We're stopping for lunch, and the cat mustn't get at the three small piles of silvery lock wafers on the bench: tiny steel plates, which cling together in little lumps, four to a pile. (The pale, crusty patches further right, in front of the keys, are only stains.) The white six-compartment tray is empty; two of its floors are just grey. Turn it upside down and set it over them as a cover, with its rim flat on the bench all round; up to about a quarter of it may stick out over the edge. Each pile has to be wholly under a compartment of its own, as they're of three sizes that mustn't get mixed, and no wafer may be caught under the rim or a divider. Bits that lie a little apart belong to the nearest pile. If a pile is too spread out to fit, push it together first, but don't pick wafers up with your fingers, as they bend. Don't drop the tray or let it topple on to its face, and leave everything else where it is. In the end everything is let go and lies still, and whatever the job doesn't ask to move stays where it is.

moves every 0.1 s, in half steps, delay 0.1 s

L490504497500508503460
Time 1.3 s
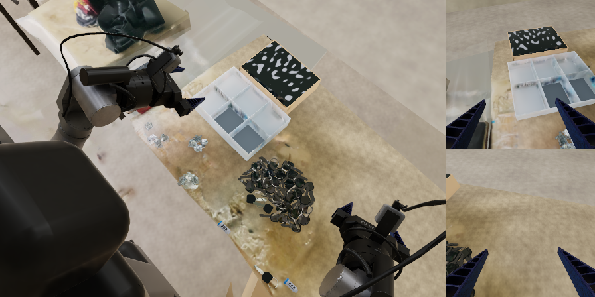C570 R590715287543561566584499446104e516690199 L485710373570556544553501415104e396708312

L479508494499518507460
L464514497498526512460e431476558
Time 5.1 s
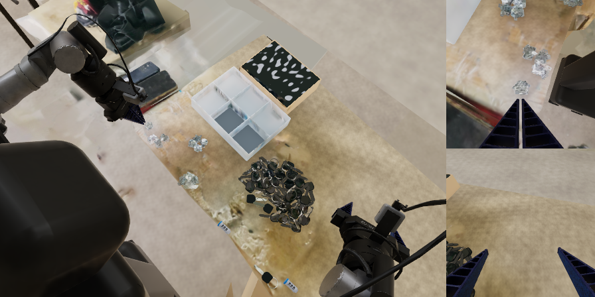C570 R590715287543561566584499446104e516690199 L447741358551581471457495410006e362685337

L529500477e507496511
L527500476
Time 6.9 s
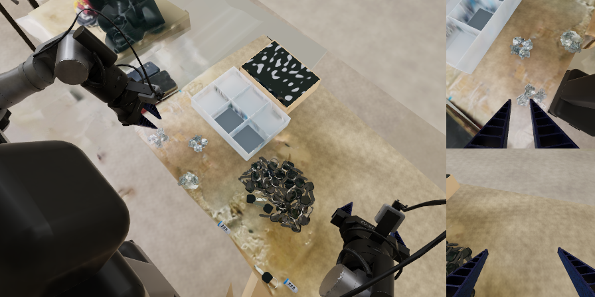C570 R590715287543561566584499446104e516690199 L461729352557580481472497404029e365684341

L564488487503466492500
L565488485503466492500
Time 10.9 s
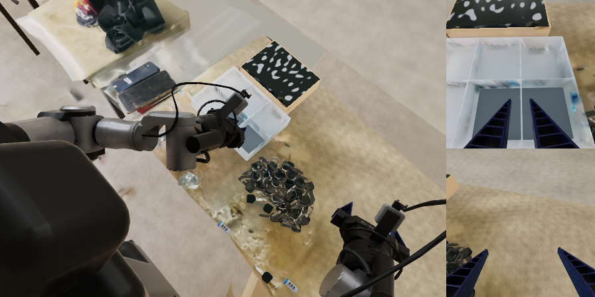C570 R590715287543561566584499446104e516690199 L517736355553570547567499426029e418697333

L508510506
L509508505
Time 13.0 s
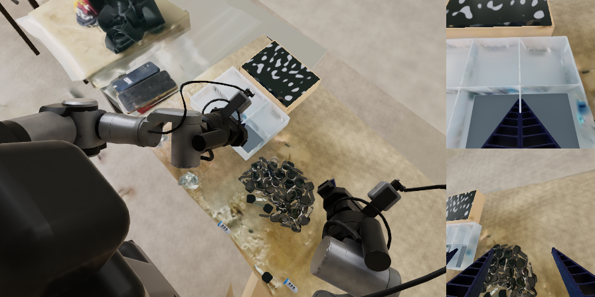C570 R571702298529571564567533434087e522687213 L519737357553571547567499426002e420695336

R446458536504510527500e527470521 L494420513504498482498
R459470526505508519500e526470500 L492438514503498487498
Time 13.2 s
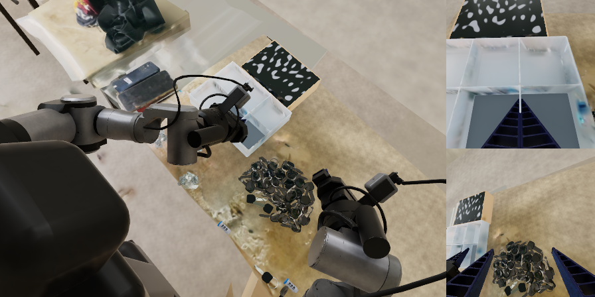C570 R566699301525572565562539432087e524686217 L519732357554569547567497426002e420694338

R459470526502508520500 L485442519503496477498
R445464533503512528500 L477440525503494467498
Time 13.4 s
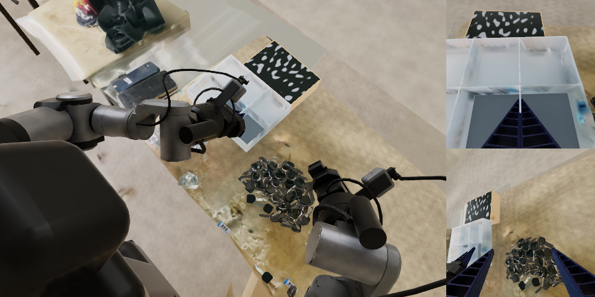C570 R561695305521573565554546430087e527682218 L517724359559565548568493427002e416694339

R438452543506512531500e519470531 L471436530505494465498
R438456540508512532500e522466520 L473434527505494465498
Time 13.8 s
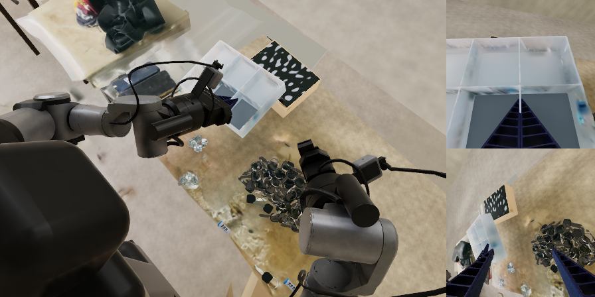C570 R550687311511574567538559428087e530678223 L513714364569550552568480430002e404696340

R439456538505512532500e513472528 L472436529504494463498e434516473
R439454538505514532500e516468518 L471436530506494464498
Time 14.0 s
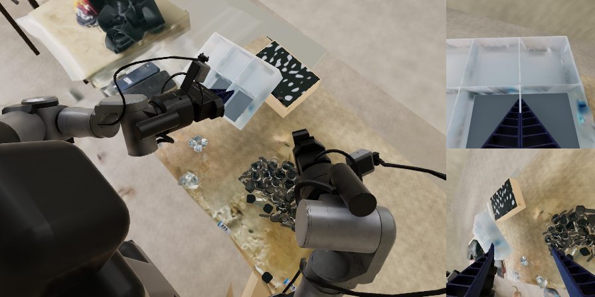C570 R542682316504573568524565428087e531675228 L510706367575538555566470431002e396697338

R443456536505514529500 L471436530505494465498
R442456538506512531500 L471436530505494465498
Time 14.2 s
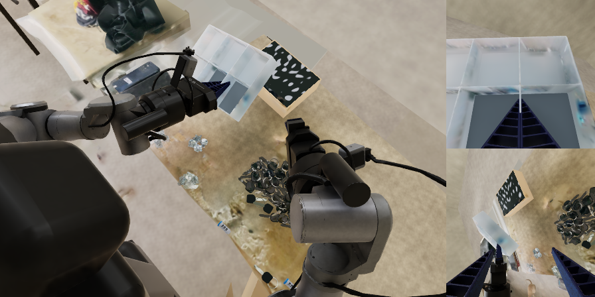C570 R536677320500572569512569428087e532673230 L507700370578527557563463432002e390698335

R449466531504510527500 L474444526505494471498
R461472523502508520500e514474498 L479458519505496478498
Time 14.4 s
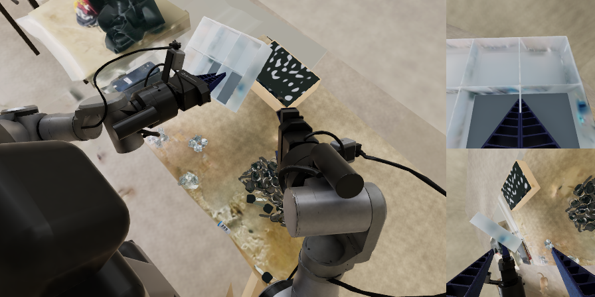C570 R530673324495571571501571429087e532671233 L504694373579517559560457432002e385699333

R480484512503504510500e517476485 L490474510502498488498
L495486503
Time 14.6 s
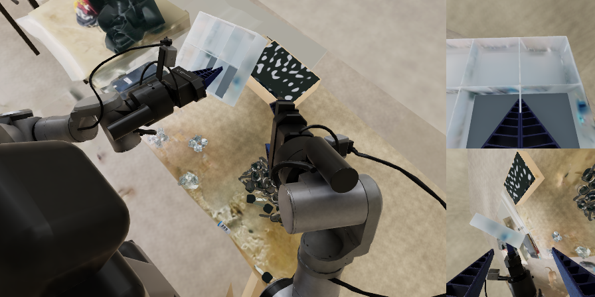C570 R527671326492569572495571430087e533670233 L503692375579512560558454433002e383700331

L499490502
L500492500
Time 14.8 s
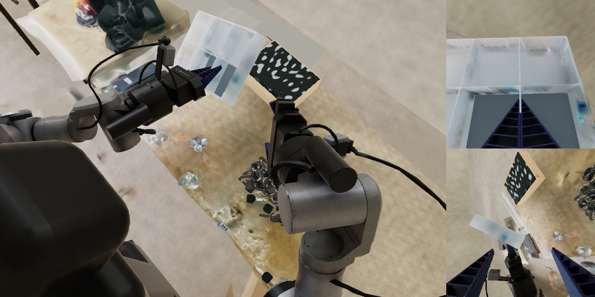C570 R526670326492569572495572430087e533669233 L502691375579512560558453433002e383700331

L499492502
L499492502
L499492502
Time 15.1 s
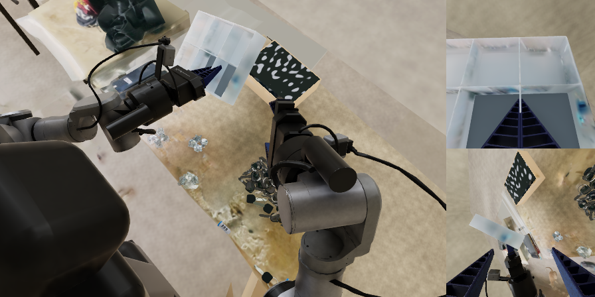C570 R526670326492569572495572430087e533669233 L502691375579512560558453433002e383700331

L500496500
hold
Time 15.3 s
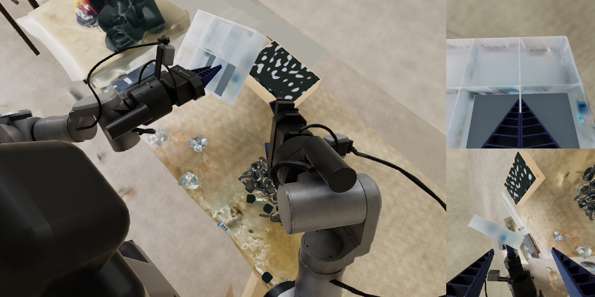C570 R526670326492569572495572430087e533669233 L502690375579511560557453433002e383700331

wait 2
L500500500481498485498
L500500500461494469498
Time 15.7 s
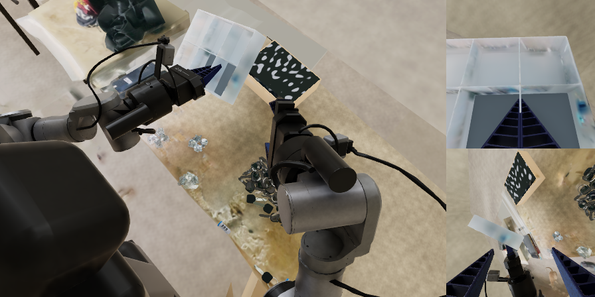C570 R526670326492569572495572430087e533669233 L502690375579511560556450434002e383700330

Re513482480 L499504502436490452498
Re517478475 L498504503418490440498
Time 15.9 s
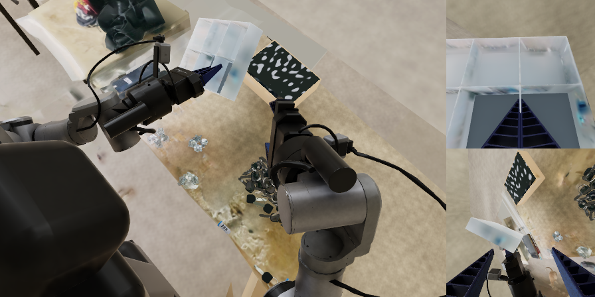C570 R526670326492569572494572430087e534668232 L502690374579510560549432446002e384703325

L496506505413488436498
L495504506415486437498e531526420
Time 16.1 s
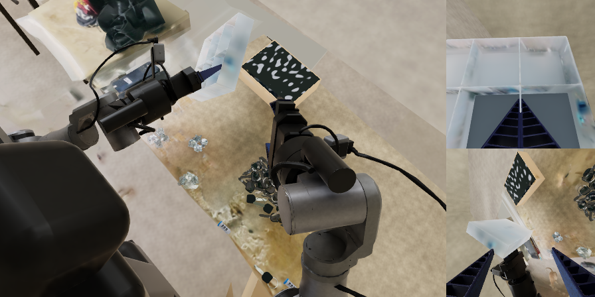C570 R527671326493569572495571430087e535667230 L502690374580510560532409472002e386706318

R490496510502502507500 L498506503413488436498
R481494518502506514500e507488495 L498504503413488436498
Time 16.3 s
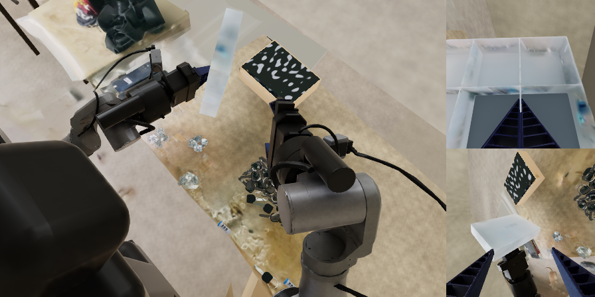C570 R526670326492569572494572430087e535667230 L502690374579510560510401504002e389708309

R466494529503510522500e502492504 L498506503413488436498
R461494536503512525500 L499504502413488436498e527504450
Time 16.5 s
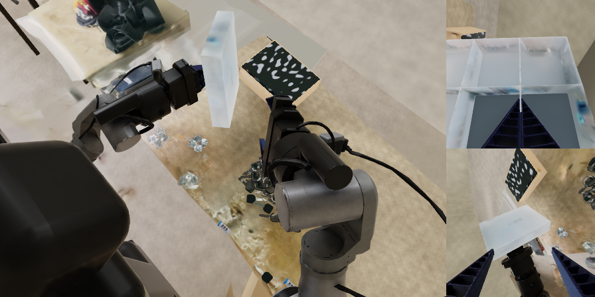C570 R523670329490568573487572431087e535667231 L502690375579510560486407535002e393709302

R454496538505512529500 L499506502413488436498e508500481
R459494536503510528500 L501504498424490442498
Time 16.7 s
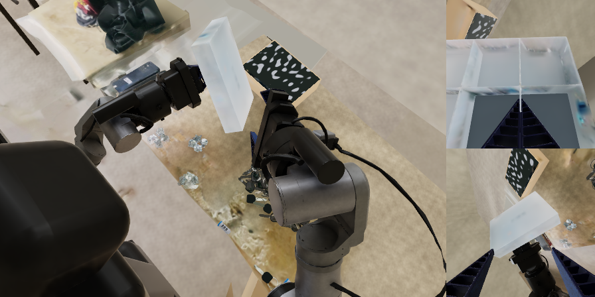C570 R519669332487566574477571433087e534667233 L502690375579511560463430561002e395710297

R474498523501506518500 L504504495452496464498
R479498519502506514500 L504504495460496470498
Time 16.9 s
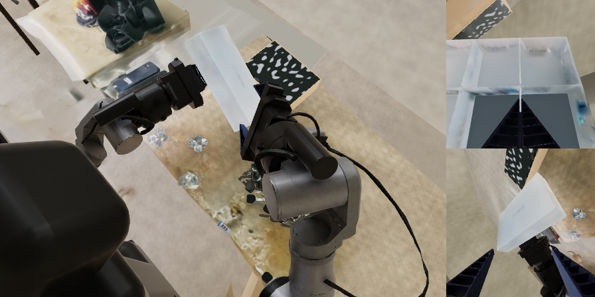C570 R515668336483564575469569435087e532669235 L502690375579510560450454573002e396710296

R479498519503508515500 L501504498455494467498
R478500518502504514500 L504504495460496470498
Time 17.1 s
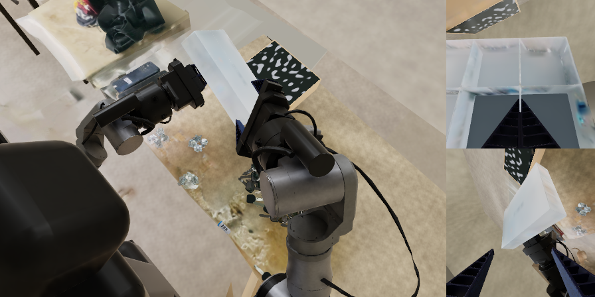C570 R514667338482562576464568436087e532670237 L502690375579511561444472578002e396710296

R483500515501504511500 L504502495467498477498
R488500511501504508500 L502502497477498481498
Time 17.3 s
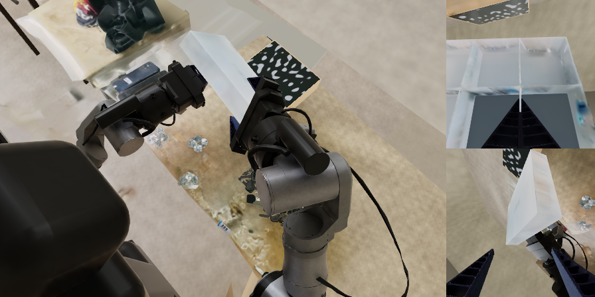C570 R512667339481561577460567437087e531671238 L502690375579511560441489580002e396710296

R489500507501502508500 L502502497480498484498
R489500507499502507500 L504504495477498484498
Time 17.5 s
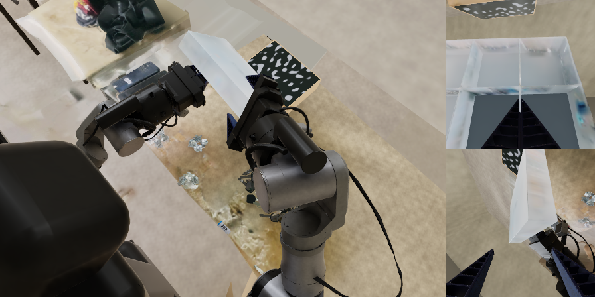C570 R510667340480560578457566438087e530671239 L502690375579510561439499579002e396710296

R491500508499504507500 L504504495475498483498
R491500508502504507500 L504502495477498481498
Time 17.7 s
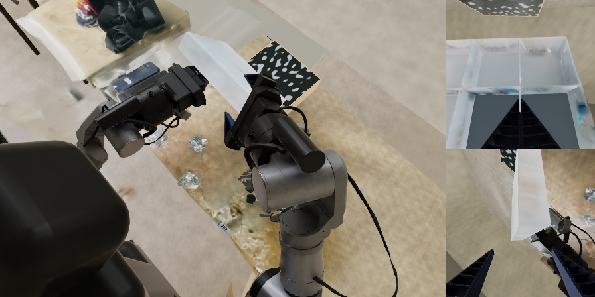C570 R510667341480559578455565439087e530672239 L502690375579511561438509578002e396710296

R490500510502502507500 L505500497478498483498
R493502505 L504504495486500492498
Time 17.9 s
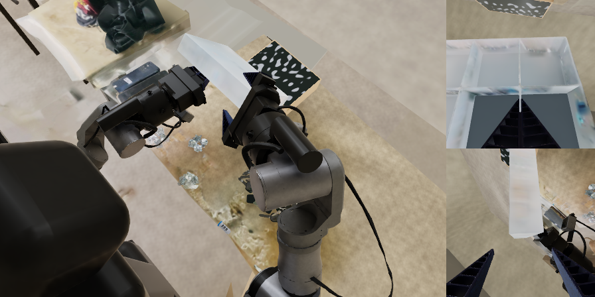C570 R509666342479558579453565440087e529672240 L502690375579510561439520576002e396710296

L504504495
L502500497
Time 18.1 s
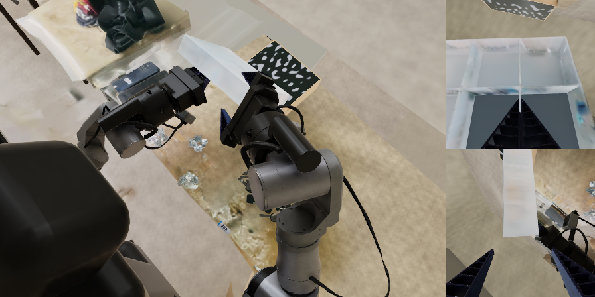C570 R508666342479558579452564440087e529673240 L502690375579511561439523575002e396710296

L504500495
L504498495
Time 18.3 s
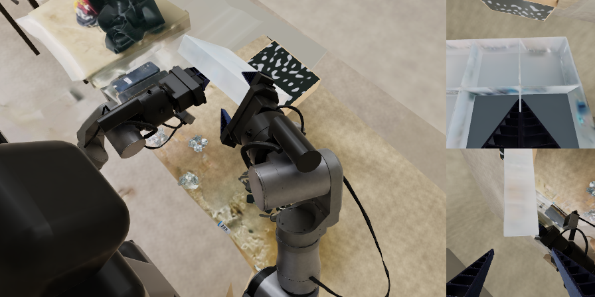C570 R508666342479558579452564440087e529673240 L502690375579511561439523575002e396710296

L502500497
hold
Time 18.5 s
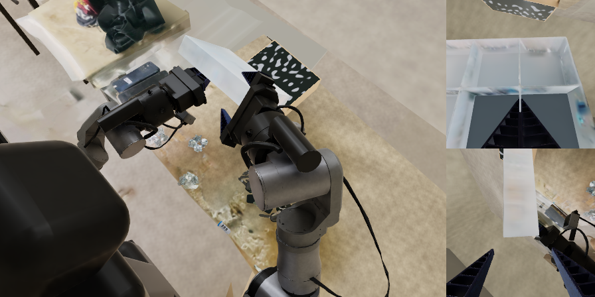C570 R508667342479558579452564440087e529672239 L502690375579511560439524576002e396710296

hold
hold
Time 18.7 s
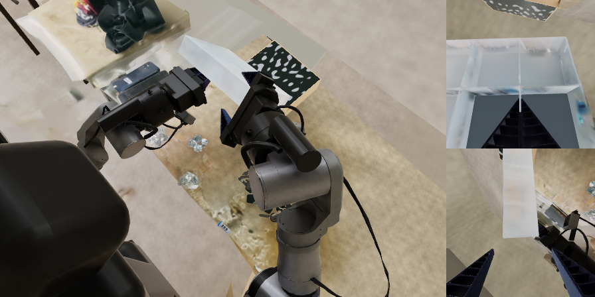C570 R508667342479558579452564440087e529672239 L502690375579511560439524576002e396710296

R496510518
R492520532
R491518524
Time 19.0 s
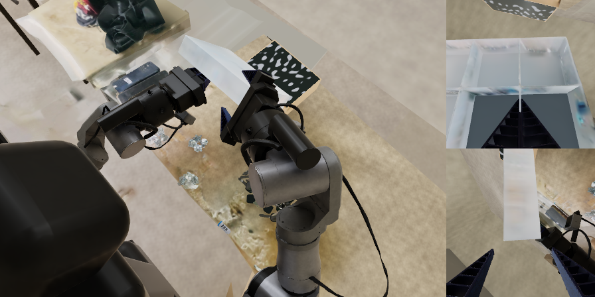C570 R508668345479558579452564440087e529673240 L502690375579511560439524576002e396710296

R494514521
R494514523
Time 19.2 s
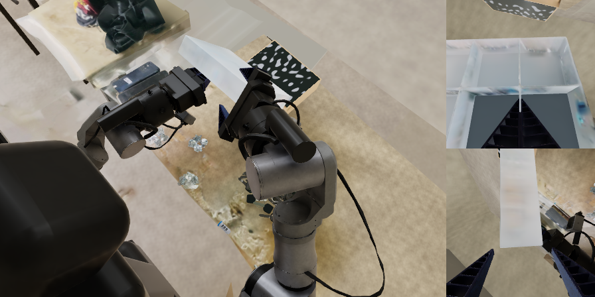C570 R507669346478558579452564440087e528673241 L502690375579511560439524576002e396710296

R493516522
R494510513
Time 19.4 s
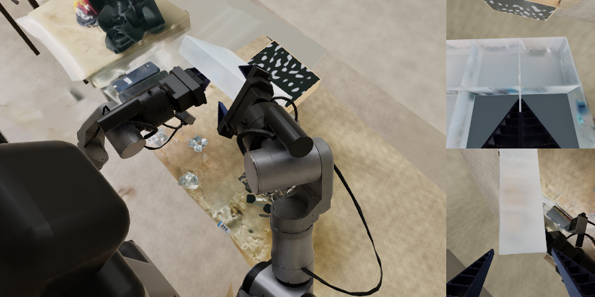C570 R507671349479558579452564440087e527673243 L502690375579511560439524576002e396710296

R496508512
R496508512
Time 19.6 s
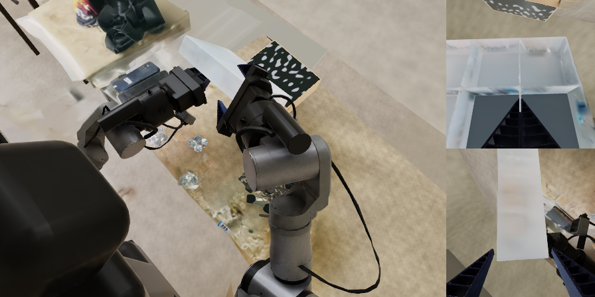C570 R506672350479558579452564440087e526674244 L502690375579511560439524576002e396710296

R494510513
R494508513
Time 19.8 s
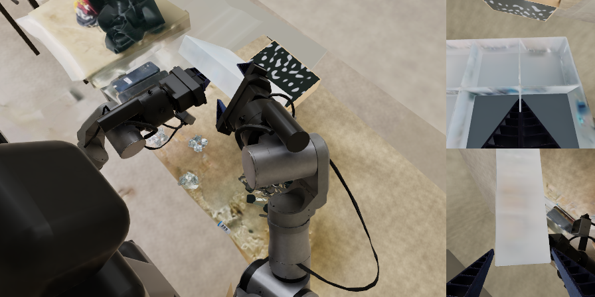C570 R506673352479558579452564440087e526674244 L502690375579511560439524576002e396710296

R496508512
R497506510
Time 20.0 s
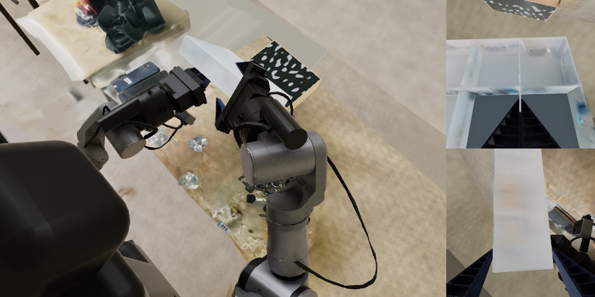C570 R505674353479558579452564440087e525674245 L502690375579511560439524576002e396710296

R498504506
hold
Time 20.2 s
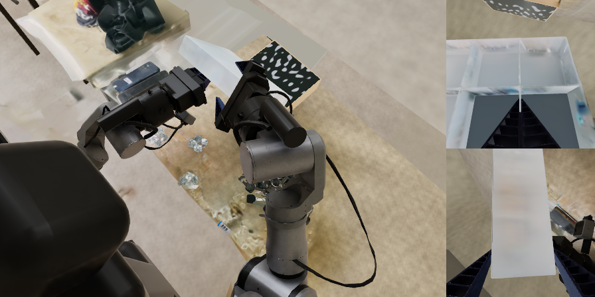C570 R505674354479558579452564440087e525674245 L502690375579511560439524576002e396710296

hold
hold
R500500500503498500460
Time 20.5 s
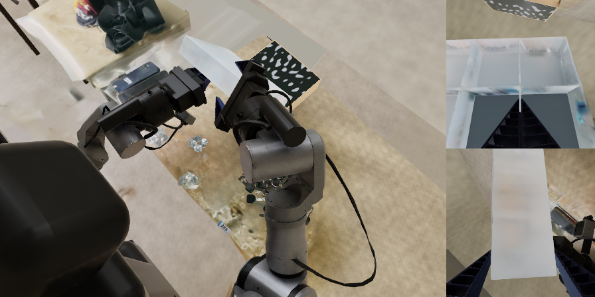C570 R505674354479558579452564440087e525674245 L502690375579511560439524576002e396710296

R500500500500498500460
R501500498499500502460
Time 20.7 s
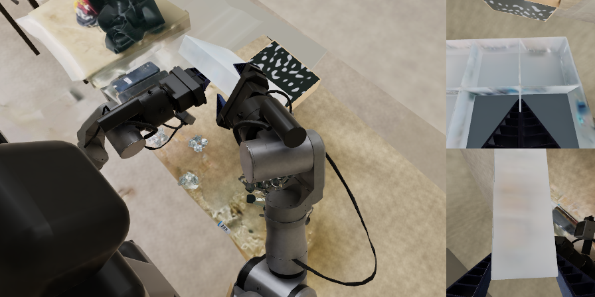C570 R505674354478557579453564440064e525674245 L502690375579511560439524576002e396710296

R500498500500500500460
R500498500503500500460
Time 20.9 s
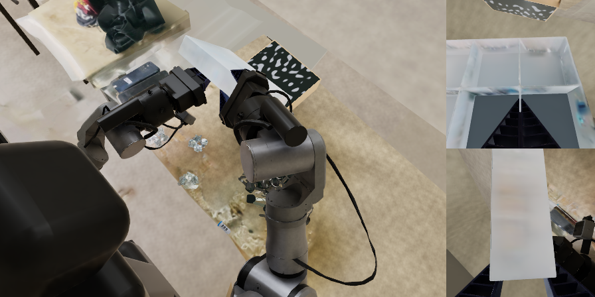C570 R505675354478558578452564439046e525674246 L502690375579511560439524576002e396710296

R500498500503500500460
R500498500500500500460
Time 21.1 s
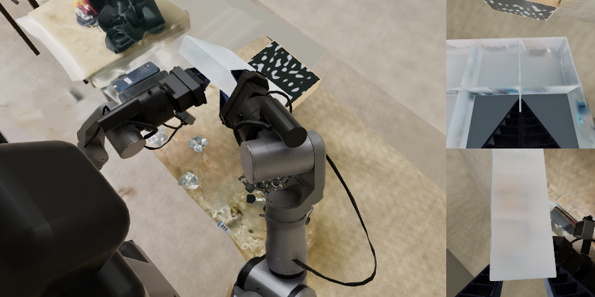C570 R505675354478558579452564440046e525674245 L502690375579511560439524576002e396710296

hold
hold
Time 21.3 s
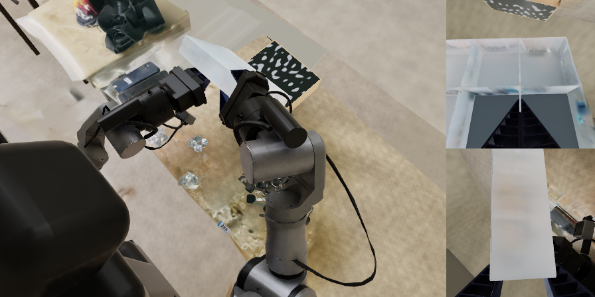C570 R505674354478558579452564440046e525675245 L502690375579511560439524576002e396710296

hold
hold
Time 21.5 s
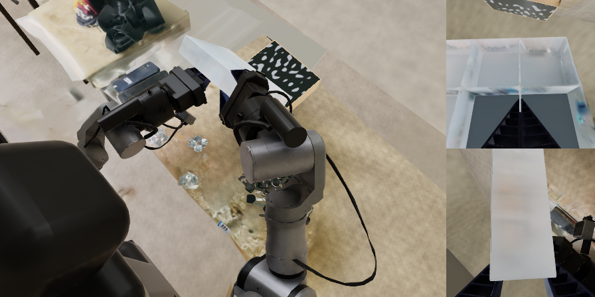C570 R505674354478558579452564440046e525674245 L502690375579511560439524576002e396710296

L498500499500500500528
L497502498500500500528
L481508482500500500521
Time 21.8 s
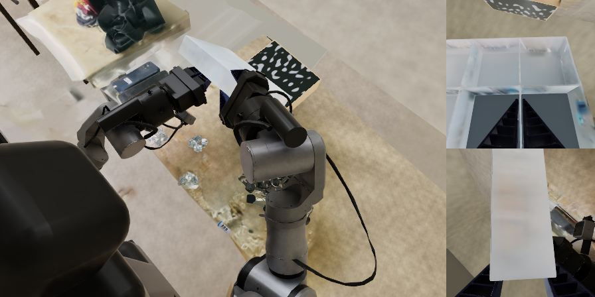C570 R505674354478558579452564440046e525674245 L502690375579511560439524576017e395710296

L467514468e446494485
R502500501508500496490 L445518482502496504500e429490492
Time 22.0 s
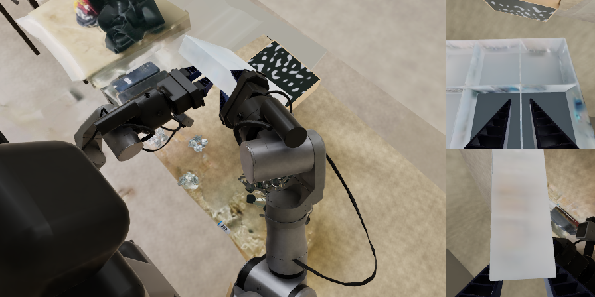C570 R505674354478558579452564440046e525675245 L500691372579510560439525576029e392709294

R502500501515500491490 L434518496504496508500
R500502500512500492490 L446512503504496508500
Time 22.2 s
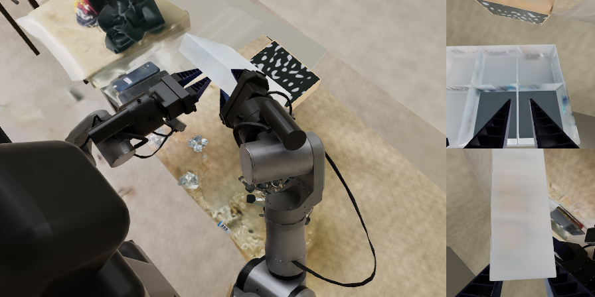C570 R505674354479555581453567442046e525676244 L494693371578511561438523575029e386708294

R498502499513500490490 L451508523504494508500
R500502500518500487490 L446506542505490509500
